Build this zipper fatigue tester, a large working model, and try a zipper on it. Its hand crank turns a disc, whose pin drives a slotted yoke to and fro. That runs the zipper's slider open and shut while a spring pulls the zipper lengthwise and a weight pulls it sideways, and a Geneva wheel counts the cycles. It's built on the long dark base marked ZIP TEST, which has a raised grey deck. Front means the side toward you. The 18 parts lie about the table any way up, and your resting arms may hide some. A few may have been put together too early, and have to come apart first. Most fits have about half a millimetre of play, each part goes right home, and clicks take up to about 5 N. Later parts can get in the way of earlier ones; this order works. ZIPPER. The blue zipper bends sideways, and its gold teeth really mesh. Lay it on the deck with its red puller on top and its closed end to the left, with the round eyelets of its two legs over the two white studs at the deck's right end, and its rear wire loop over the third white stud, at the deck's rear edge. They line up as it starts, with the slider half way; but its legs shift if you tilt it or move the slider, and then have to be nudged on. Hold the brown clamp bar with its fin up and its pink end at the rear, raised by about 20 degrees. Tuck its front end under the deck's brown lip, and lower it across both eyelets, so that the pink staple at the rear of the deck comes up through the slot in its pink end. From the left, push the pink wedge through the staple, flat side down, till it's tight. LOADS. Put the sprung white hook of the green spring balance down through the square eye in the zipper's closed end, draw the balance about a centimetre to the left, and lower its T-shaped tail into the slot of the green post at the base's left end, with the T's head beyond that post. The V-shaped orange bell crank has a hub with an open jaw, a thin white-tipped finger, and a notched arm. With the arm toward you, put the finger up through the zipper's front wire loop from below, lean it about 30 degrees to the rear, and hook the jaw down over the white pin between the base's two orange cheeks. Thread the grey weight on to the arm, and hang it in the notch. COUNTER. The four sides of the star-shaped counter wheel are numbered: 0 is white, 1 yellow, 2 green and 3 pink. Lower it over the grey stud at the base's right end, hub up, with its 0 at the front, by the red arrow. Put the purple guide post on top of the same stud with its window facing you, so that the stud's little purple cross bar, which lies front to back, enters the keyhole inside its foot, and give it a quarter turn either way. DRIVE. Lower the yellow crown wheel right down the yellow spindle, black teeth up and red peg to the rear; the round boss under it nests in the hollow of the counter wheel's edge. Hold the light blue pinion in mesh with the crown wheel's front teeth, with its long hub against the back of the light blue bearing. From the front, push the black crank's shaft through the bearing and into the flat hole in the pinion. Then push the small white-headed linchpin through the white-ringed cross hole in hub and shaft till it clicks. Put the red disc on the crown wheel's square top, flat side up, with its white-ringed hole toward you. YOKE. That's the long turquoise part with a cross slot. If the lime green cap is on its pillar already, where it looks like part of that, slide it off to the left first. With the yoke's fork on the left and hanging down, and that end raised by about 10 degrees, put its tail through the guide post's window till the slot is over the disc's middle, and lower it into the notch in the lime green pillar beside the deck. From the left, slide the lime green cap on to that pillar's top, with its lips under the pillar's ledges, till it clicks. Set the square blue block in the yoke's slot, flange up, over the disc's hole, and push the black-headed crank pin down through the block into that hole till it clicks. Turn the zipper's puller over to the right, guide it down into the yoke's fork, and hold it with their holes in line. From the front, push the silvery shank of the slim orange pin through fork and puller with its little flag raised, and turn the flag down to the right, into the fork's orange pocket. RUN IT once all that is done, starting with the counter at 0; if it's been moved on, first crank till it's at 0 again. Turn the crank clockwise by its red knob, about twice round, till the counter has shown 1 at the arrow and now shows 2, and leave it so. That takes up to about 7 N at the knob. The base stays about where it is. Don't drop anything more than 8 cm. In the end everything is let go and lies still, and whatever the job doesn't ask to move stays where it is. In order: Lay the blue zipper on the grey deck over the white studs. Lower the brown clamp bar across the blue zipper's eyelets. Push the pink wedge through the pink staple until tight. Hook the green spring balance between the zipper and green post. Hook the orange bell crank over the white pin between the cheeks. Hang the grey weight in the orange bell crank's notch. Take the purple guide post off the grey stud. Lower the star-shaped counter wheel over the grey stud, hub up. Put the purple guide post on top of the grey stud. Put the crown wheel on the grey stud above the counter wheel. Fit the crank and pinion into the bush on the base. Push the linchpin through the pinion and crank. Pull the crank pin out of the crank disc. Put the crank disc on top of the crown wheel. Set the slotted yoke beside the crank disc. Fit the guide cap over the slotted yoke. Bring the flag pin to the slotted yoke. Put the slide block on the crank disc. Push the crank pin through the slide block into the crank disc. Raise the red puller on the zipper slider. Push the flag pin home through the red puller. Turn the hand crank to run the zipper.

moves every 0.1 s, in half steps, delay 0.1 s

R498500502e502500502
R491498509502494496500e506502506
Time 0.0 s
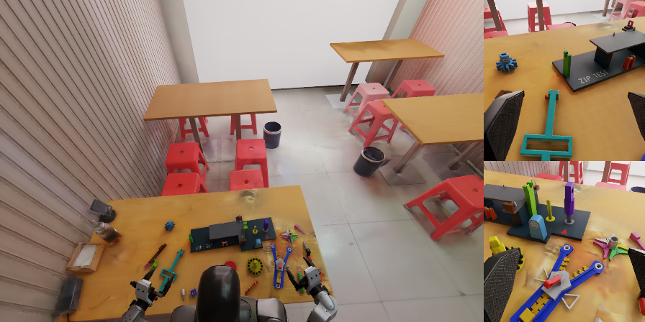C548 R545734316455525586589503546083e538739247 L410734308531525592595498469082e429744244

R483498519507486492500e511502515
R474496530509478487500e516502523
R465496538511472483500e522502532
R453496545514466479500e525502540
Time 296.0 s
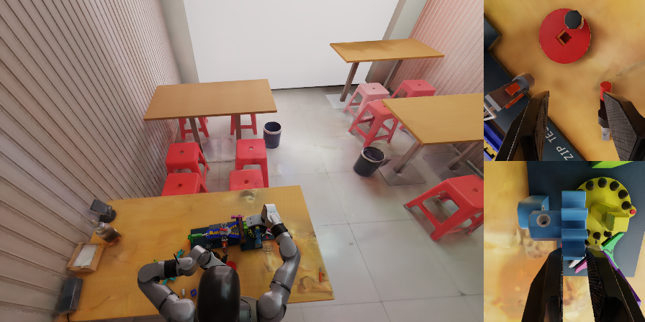C548 R514750357482598495484502599015e534699316 L461751319521597508449518416042e410703297

R504496504 L421526504495478546500e515472513
R502496504 L457536507500486526500e513488513
R500498500 L483526507501492510500
L493508508502496504500
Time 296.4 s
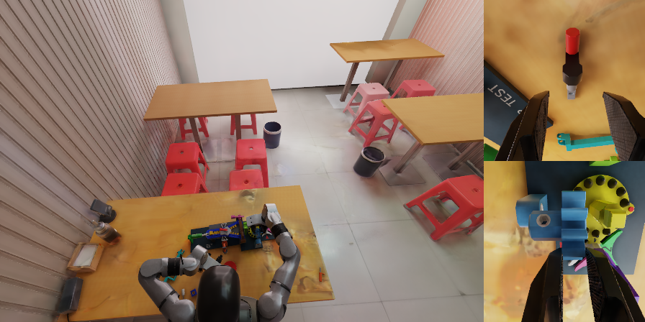C548 R514749357481598496486502599015e534699316 L448757318494600504455501411042e412699299

L499496512
L501492512
L503492512
L503492512
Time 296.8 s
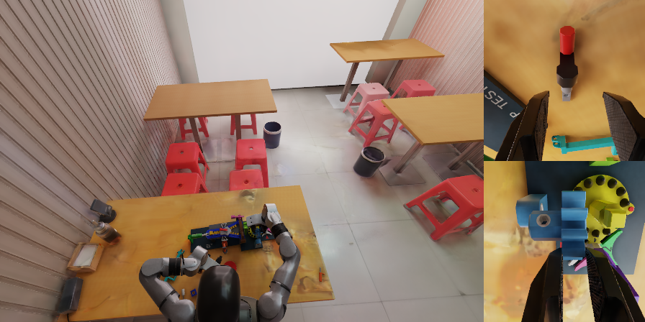C548 R514749357482598496486502599015e534699316 L447758318492600503456499410042e412699300

L503492510
L503494508
L504496504
hold
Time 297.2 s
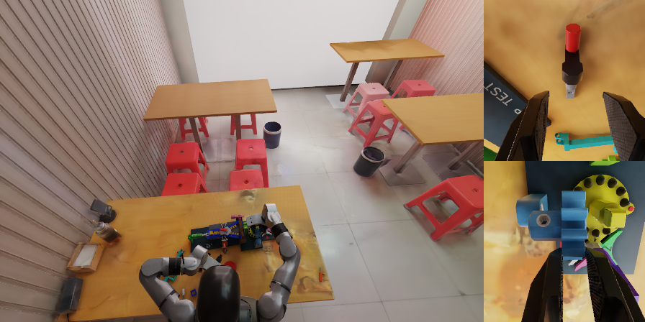C548 R514749357482598496486502599015e534699316 L447757319492600505456501410042e412699300

hold
hold
hold
L498514502498500500492
L496530506498500498492
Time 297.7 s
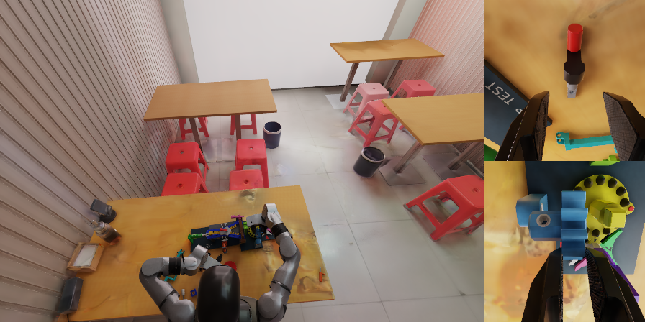C548 R514749357482598496486502599015e534699316 L448757319492600505456501410040e413699300

L494544506498500500495
L494548506
L494542506
L494538504
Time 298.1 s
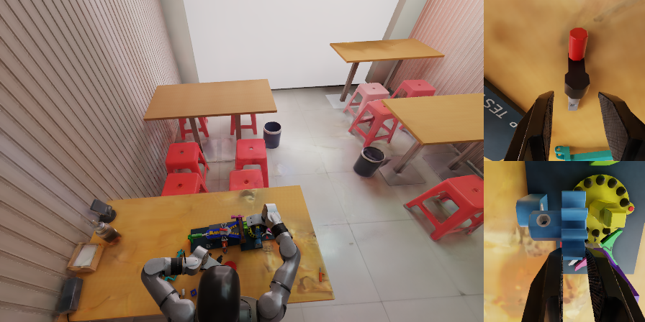C548 R514749357482598496486502599015e534699316 L447764320493600503457500410034e413703300

L496524504
L496514502
L498506500
L498504500
